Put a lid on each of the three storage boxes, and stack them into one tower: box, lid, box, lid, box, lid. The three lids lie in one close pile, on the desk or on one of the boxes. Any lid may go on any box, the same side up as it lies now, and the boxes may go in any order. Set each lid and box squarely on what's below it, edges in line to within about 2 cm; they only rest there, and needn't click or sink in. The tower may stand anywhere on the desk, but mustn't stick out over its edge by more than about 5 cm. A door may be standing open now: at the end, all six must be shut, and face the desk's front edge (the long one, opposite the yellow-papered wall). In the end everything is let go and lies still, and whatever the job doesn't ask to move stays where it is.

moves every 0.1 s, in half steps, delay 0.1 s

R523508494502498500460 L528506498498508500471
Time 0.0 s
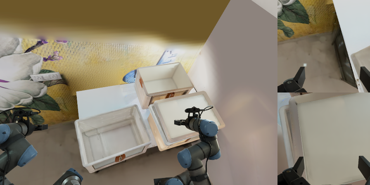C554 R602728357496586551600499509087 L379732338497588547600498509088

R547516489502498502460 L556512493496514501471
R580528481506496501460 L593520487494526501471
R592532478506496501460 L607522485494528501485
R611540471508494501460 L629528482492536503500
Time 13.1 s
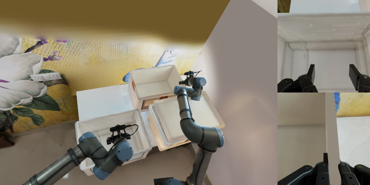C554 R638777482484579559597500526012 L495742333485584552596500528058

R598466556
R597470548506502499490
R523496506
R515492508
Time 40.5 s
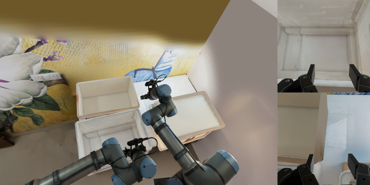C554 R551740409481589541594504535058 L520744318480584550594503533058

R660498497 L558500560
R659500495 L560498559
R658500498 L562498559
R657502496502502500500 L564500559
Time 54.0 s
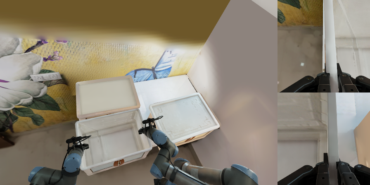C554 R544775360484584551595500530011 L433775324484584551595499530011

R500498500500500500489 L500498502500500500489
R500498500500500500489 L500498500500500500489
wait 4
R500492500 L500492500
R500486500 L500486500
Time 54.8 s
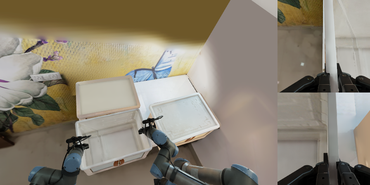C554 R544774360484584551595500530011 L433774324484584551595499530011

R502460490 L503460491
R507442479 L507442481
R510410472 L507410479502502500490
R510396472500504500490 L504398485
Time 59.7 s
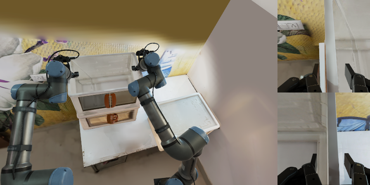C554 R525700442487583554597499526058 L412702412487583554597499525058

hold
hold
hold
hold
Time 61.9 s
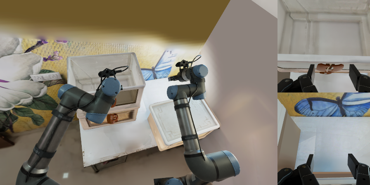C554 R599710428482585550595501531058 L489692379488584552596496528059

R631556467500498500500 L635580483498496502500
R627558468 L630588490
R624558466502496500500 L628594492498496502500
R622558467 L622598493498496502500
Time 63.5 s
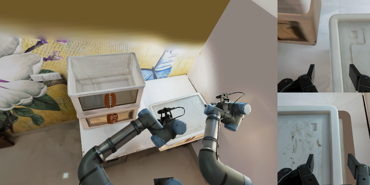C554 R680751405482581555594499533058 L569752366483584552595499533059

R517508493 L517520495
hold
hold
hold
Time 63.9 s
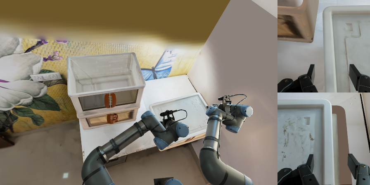C554 R681752405482581556594499533058 L570753366483583553595499533059

hold
R498522500 L500520500
R498544500498500500500 L502538498498498500500
R498550502 L501544496
R500542502 L501534496
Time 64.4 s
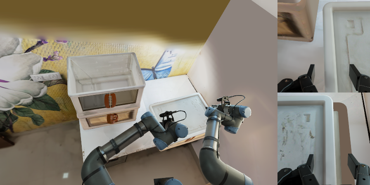C554 R681757405481581555594499533058 L570758366483584552594499533059

R500522502 L500526498
R500512500 L502508498
R500502500498500500486 L502500500500500500486
R500504500498500500486 L502500498498500500486
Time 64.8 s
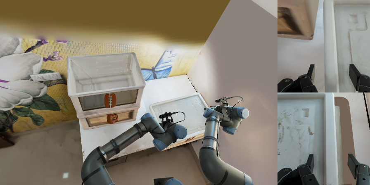C554 R680760405481582555594500533051 L570761366483584552594499533052

R502502502500500500460 L500500500498500500460
R502500502500500500460 L500502500498500500460
R500500500500500500460 L500502502500500500460
R500498498500500500472 L500500500500500500471
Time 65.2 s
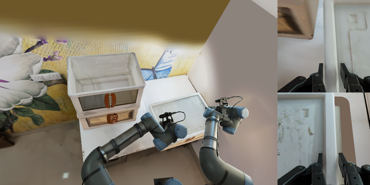C554 R681760405481582555594499533025 L570761365482584551594499533025

R500500500500500502475 L502500500500500500476
R500500500500500502475 L502500500500500500476
R498500500500500502475 L502500500500500500476
hold
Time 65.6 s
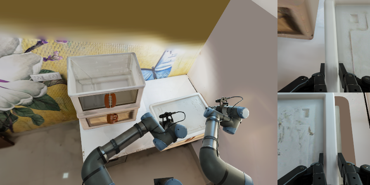C554 R681760405481582555594500533025 L570761366482584551594499533025

hold
hold
hold
R498480498 L500480498
R498458498 L500460498
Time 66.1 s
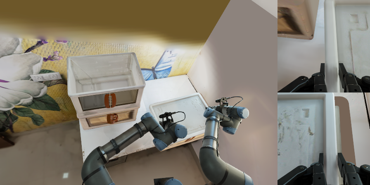C554 R681759405481582555594500533025 L570759365482584551594500534025

R492426485 L490428489
R485412472502502500490 L483414482502502502490
R472396452502504502490 L467396469502506502490
R467390442502506502490 L460382464502508502490
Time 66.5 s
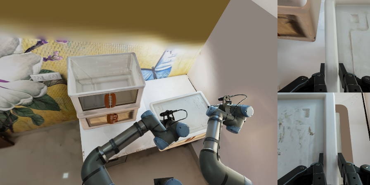C554 R679746401481581555595500532025 L568747363482583552595500533025

R455386434503506504490 L449376457502508502490
R453388432502506502490 L445380458502506502490
R443392436505506503490 L437382459504506501490
R440394439505506503490 L433384462502506502490
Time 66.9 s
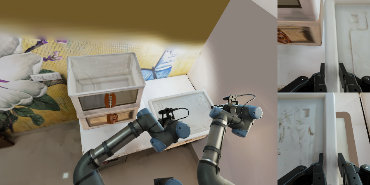C554 R671726389482580557596501528025 L558726356483583554596501528025

R433400446505506503490 L428386465503506504490
R429402448503506504490 L424386467503506506490
R421406458503504504490 L417390474505506505490
R415408463503504506490 L414392479505504503490
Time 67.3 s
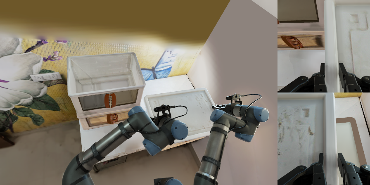C554 R659709379483579559597503524025 L545706350483581556597503525025

R407414476503502506490 L405400490503504504490
R402418483503504504490 L400404497
R391428501 L390418511
R386434512 L385428518500502500490
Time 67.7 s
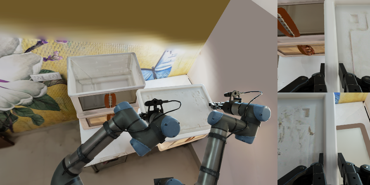C554 R642695376482578560597505522025 L528689349482580557597505523025

R381446531 L380448535
R381454539500502500490 L380460545498502498490
R381468553498502498490 L379478557497502496490
R382474559497500496490 L382486561495502495490
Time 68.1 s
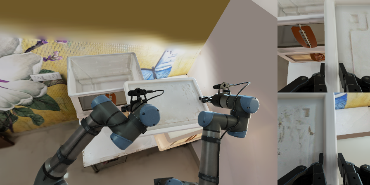C554 R620687383483578560598505521025 L506682357483581556597505522025

R383480567495498497490 L385494565497500494490
R384484571497498496490 L385496565
R384488573495500497490 L387498566497498496490
R386490572 L387500566
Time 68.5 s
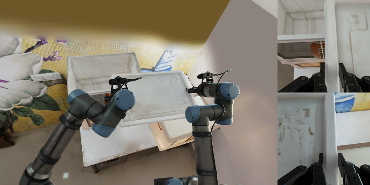C554 R600684395485580558598503522025 L486682369485582555597503522025

R386490572497498496490 L389498566495500497490
R386492572 L389498564497500496490
R384492573498496498490 L389496564
R386494571 L388496562498498498490
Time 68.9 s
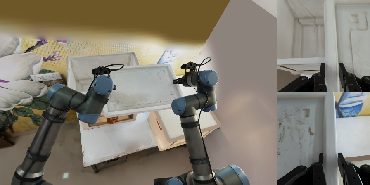C554 R577683410486581556597501523025 L463682383486584553597501523025

R384494571 L388494562
R384496571498498498490 L388496560498498498490
R384498571 L386500562
R384502571 L388502562
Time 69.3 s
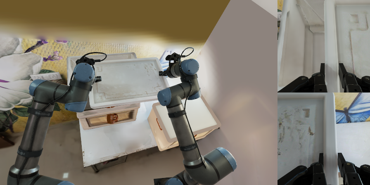C554 R556682423486582555597501524025 L443682394486584552597501524025

R385506569 L388504562500498500490
R385510569500498500490 L390506560
R394512561 L397510555
R401514556 L407512551
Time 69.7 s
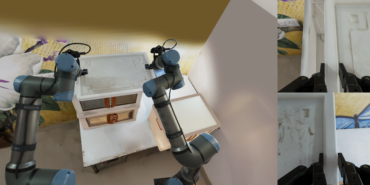C554 R536684435485582555597501525025 L423683405486585552597501525025

R422514545 L426512542
R433514539 L437512534500498500490
R463508522 L465506520
R481504509 L485500508
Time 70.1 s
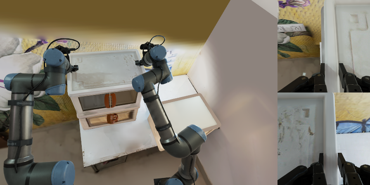C554 R526686441485582555597501525025 L413685410485585551597501526025

hold
hold
R498496500
R498496500
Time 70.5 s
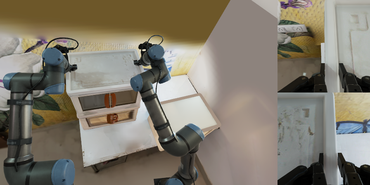C554 R526686441486582555597500525025 L413685411485585551597501526025

hold
hold
hold
R497510505 L499510504
R493518509498498500490 L496518511500500498490
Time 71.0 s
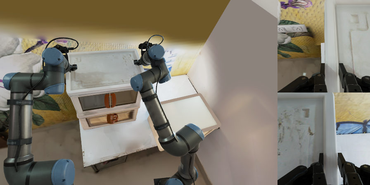C554 R526686441485582555597501525025 L413685411485585551597501526025

R494520511 L496522513
R493514509 L496516511
R497510507498500500533 L499512506498502500534
R496504503498500500533 L498504502498502500534
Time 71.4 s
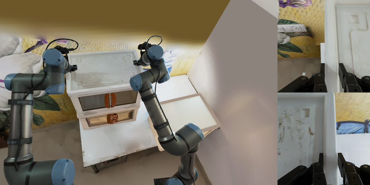C554 R525689443485583554597501525025 L412688412486585551597501526025

R498500500500500500533 L500500502498502500534
R502502502500500500524 L498500500500500500526
R502502502500500500512 L498502500500498500514
hold
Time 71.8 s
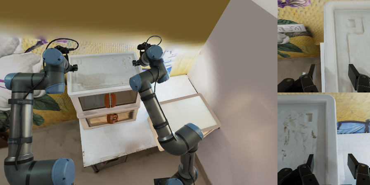C554 R525689443484583554597501526058 L413688413486585551597501525058

hold
hold
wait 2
R500474502 L500474500
R502448500 L500448500
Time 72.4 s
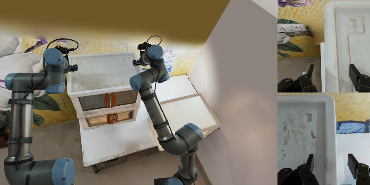C554 R525688443485583554597501526058 L412688412486585551597501526058

R526450488504500501500 L519440493
R549476474504498501500 L536456486
R577504460507496503500 L559476477
R584508454509496505500 L565486474
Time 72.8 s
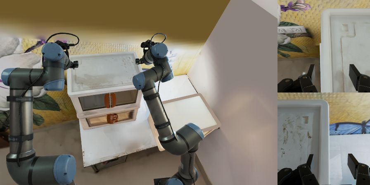C554 R532682440484582555596501527058 L418678410486585551597501526058

R603532447509496507500 L582498467
R614538442509496507500 L593500459
R630550439509494505500 L608506453
R634552439507494505500 L613508448500498500500
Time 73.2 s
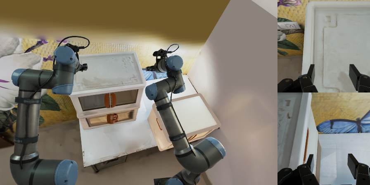C554 R555692429479578560595503530058 L436678402486585551597501526058

R639556446505496503500 L625512444
R638554450500498502500 L632514441
R636552461493498497500 L642520439502500500500
R633548467489498496500 L644522439
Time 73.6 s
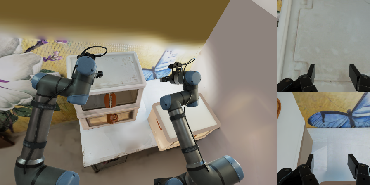C554 R577701421477577559595504531058 L457680393485585551596501527058

R628548478485500494500 L647528443
R626548480483502493500 L648530447
R625548485481502493500 L647546459502500502500
R625548485480502491500 L649554467
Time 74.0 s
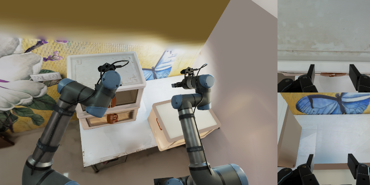C554 R603711417482585549595503530058 L487687383485584553596500527058

R626554480483500493500 L645570479502498502500
R628558476485500492500 L642578488502496502500
R631566471487500496500 L634588499
R633570469489500496500 L633592508502496502500
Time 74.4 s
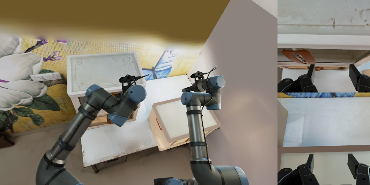C554 R623720414485590542595502530058 L509698380484583554596501528058

R632572465491500497500 L628600514502496502500
R632572463491498497500 L626602515505496503500
R630570464491500497500 L622606515505498503500
R630570464491498497500 L620608516504498501500
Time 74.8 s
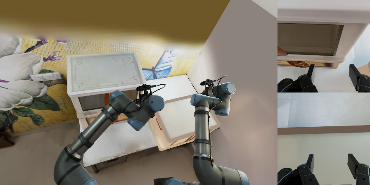C554 R650735407487592536595501530058 L534719383481581555595502530058

R626570464490500498500 L620612516504498501500
R626570466490498498500 L618612514504496501500
R625568468489500496500 L615612512506498501500
R625564468491500495500 L611612511506498501500
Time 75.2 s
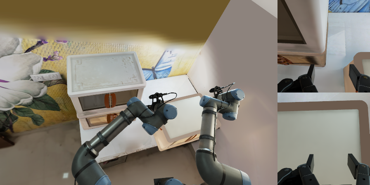C554 R673747401489595530595501531058 L555738386480579558595501532058

R613558470491500495500 L603606508506500501500
R603554472491500497500 L594596508506500501500
R583546477493498497500 L576584504
R576540480493500497500 L565574504504502501500
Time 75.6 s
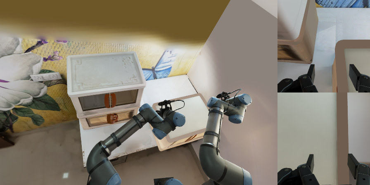C554 R689756396491596526595501531058 L569753387480577560595500532058

R543522489 L537544502
R519508495 L516522501
hold
hold
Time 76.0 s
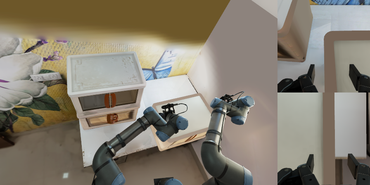C554 R694759395492597524595501531058 L574758387480576561595500531058

L500504500
L500504500
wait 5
R500522500 L500520500
R500542500 L500538500
R500548500 L500540500
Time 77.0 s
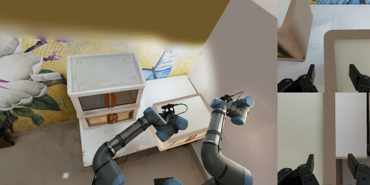C554 R694762394492597524595500531058 L574763387479577561595501531058

R500540502 L500524500
R500524502 L500510500
R500514502
R500504502502500500486 L500494500502500498486
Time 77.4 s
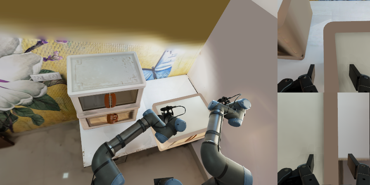C554 R694767394492597524595500531058 L574767387479577561595501531058

R500504502502500500486 L500494500502500498486
R500502502500500500460 L500492500500500498460
R502498500500500500460 L500492500500500500460
R502498500500500500460 L500496500500500500460
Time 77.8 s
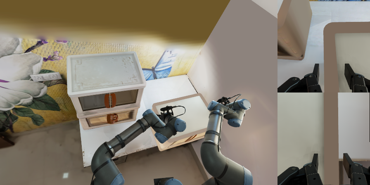C554 R694767395492597524595500531028 L574765387480577561595500531030

R500502500500500500472 L500504502500500500471
R498502500500500502475 L502504500500500500476
R498502500500500502475 L502504500498500500476
R498500500500500502475 L500504498500500500476
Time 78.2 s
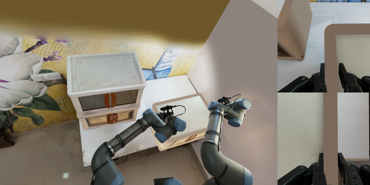C554 R694767395491596525595500531025 L574765387480576561595500531025

L502504498
L502504498
L502504498
L502504498
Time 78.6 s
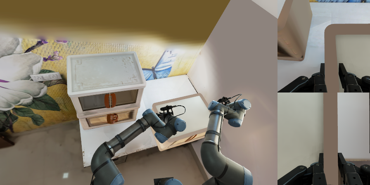C554 R694767395491596525595501531025 L573765387480576562595500531025

L502504498
L502504498
L502504498
L502504498
L502504498
L502504498
R500480500 L502484498
R500460500 L502462498
R493432493 L495436493
R486418486 L488424486
R464432467502500498490 L464442467
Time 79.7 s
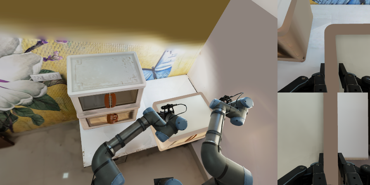C554 R693758393491597524595501531025 L572757387479576561595501531025

R449454455 L450460453502500498490
R425478437501500496490 L428484438501500496490
R419482434503502495490 L421488435503502495490
R403490424 L404496430503502495490
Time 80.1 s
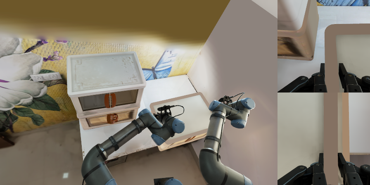C554 R682752384493597525595499531025 L561753377480576561595499531025

R397492423 L396498429503502495490
R387492425502502498490 L388500432501502496490
R384494429 L385500439
R380492434501504496490 L381496450499504496490
